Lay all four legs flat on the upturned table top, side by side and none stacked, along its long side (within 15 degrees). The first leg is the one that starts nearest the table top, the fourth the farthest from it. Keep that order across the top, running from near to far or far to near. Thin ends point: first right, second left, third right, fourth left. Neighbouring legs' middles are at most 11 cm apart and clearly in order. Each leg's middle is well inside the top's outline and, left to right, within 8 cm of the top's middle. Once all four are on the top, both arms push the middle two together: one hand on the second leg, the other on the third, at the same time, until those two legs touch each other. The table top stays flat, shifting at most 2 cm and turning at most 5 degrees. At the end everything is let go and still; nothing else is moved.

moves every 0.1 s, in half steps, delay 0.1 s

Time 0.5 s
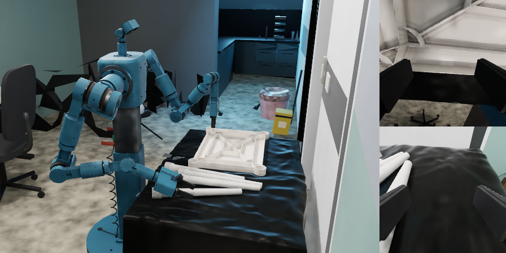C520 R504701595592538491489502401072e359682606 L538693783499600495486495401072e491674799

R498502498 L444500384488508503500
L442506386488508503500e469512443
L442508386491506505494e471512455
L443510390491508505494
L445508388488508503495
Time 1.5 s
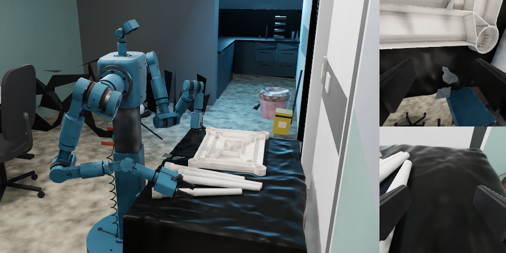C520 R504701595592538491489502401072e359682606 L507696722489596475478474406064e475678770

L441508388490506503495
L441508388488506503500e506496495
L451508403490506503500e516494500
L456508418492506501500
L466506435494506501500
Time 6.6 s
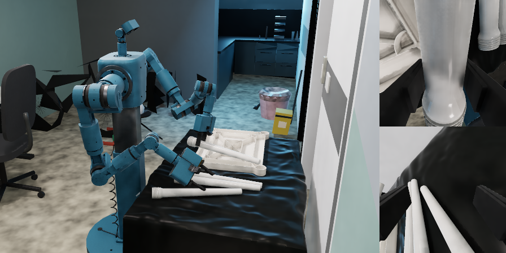C520 R522693604581558490449562440072e399693623 L517691701478596481442471424039e504655774

R498494551549538506494e542486570 L596498585511538491490
R492498553549538508494e531484555 L594498582509538489490
R488500552545538509495 L594498582509538489490
R486502554545542507500 L594498584509536489490
R488502554543542507500e519500492 L592498584507536487490
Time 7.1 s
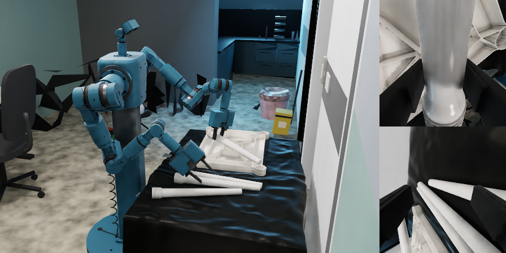C520 R519692618572569490431572499066e410689642 L543691724483599497415484451039e517640786

R486502552539542510500e526502485 L592498582507538487490
R485502548537544508494 L592498582505538487490e512480531
R488502550539546508494 L592498582504536485490e508490531
R486502552537546510495e537498490 L590500580502536486490
R488500552535546508500e539498485 L590500582503538488490
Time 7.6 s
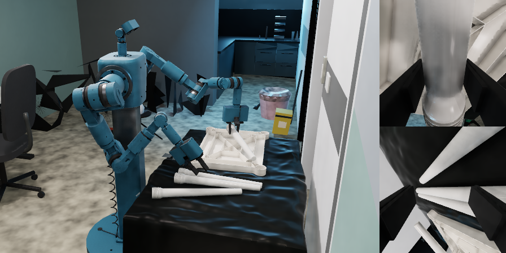C520 R515694632561579490438555557060e417688642 L568691746497600505401497486039e521632796

R487502548533548506500 L590500584503536488490
R485502548531550508500 L590500580501536488490e502490538
R486502552531550508495e545494491 L576520568499530490490e497504525
R488502552529552507495e547492489 L560538549497522492490
R487502548527552509495 L537552526500512496490
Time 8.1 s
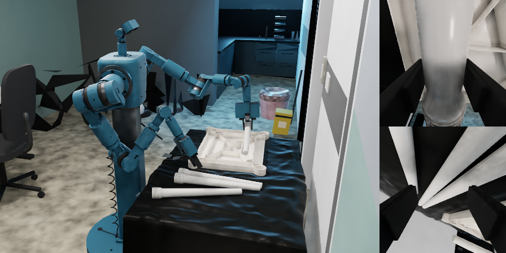C520 R510695646549587490475525594055e427686642 L591694765510599503403509521039e523628805

R488500550525552509500 L517560508
R489500548523548507500e545488493 L508550499
R491500541519544506500e543490489 L504538500
R493500529513534505500 L502524500
R496500521508524503500 L500512498
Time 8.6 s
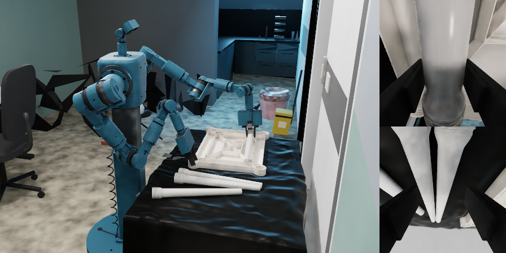C520 R507696658537592491520502598052e438683641 L596706768511599503403510523039e522631804

R497500510504512502500e515496492 L500504500
Re509500491
hold
hold
hold
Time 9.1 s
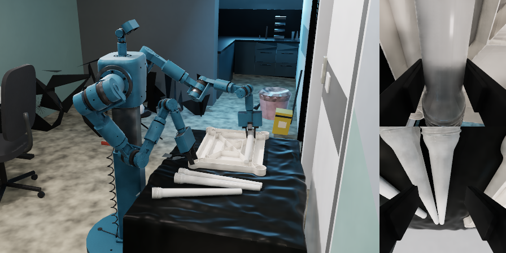C520 R506696661535593490527500596052e440683640 L596707768511599503403510523039e522631803

R500516502 L500500500500500500514
R498532502 L500498500500500500514
R496542500 L500498500500500500510
R498548502e494516452 L500498498
R498540502e506512449 L498480498
R502530496 L496462500
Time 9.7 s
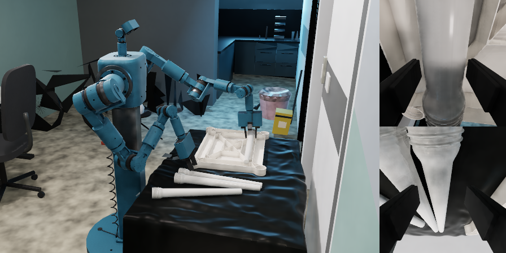C520 R506705661535593490528499596052e437685635 L596706768511599503403510523052e522630804

R500516498 L494442499
R498504498e517500474 L492428499
Re525498469 L489416505492502499500
R502498498 L481408512484502500500e498498549
L480422522478502501500e490510555
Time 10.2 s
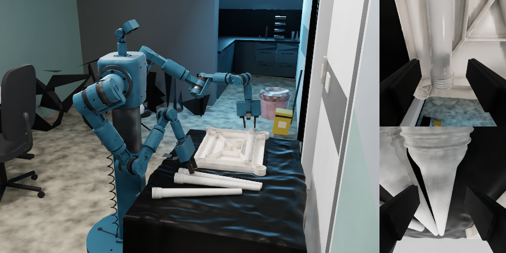C520 R506708661535593490528500596052e440686628 L593688768511599499404511524052e523627810

L479436525472502501500
Re523496473 L481456524478500503500
Re529494469 L486468520484502502500
R504498496 L493484511492502501500
L500496504
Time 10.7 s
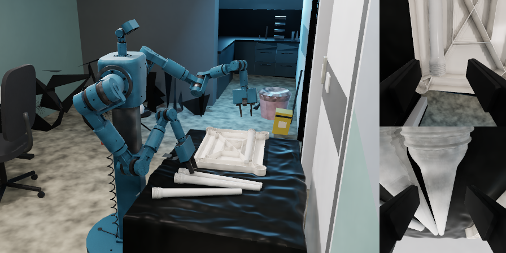C520 R506708661535593490527500596052e442685625 L588674773509597480404514524052e521628823

hold
hold
hold
hold
hold
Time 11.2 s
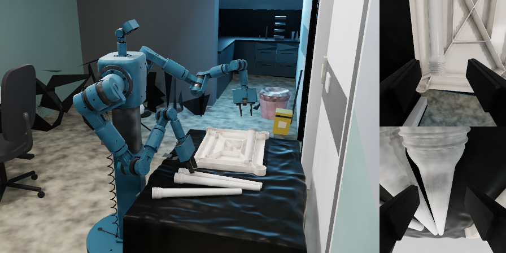C520 R506708662535593491527499596052e443685625 L588674774509597479404514523052e521628823

hold
hold
R500504498
R500504500
R500504500
R500504500e512498482
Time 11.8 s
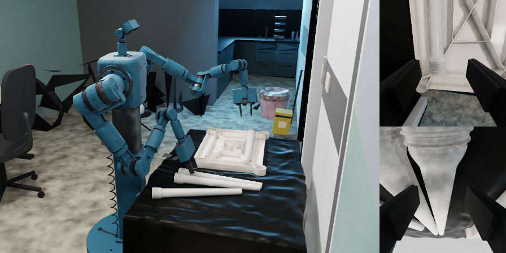C520 R506708661535593490527500596052e443685624 L588674774509597479404514523052e521628823

R500506500e516496478
R504504498
R502504498
R500504500
R500504500
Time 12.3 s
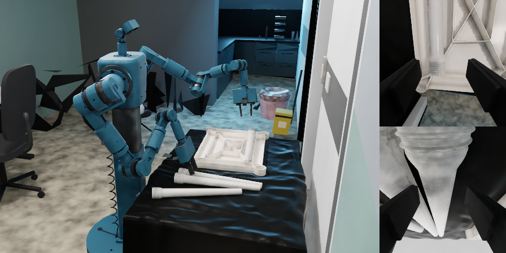C520 R506709661535593490527500596052e445685621 L588674774509597479404514523052e521628823

R500506500e512496482
R500506500e514496478
R502504496
R500504498
R500504500
